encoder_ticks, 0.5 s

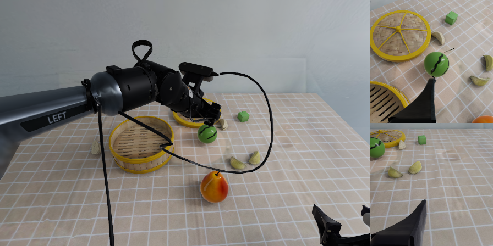R joints -1 0 2 -4 25 3, 169 -311 112, 91 -6 -40, -5 -100 3, 100. L joints -38 102 -88 1 34 -4, 401 -24 202, 55 -44 -71, -59 -81 5, 75. Camera 12 33 502, 75 -2 -66, -2 -100 2
2035,2052,2071,1998,2335,2079,100,1610,3213,1045,2058,2432,1997,75

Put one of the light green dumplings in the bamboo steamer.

2035,2052,2071,1998,2335,2079,100,1547,3376,903,2066,2441,2008,70
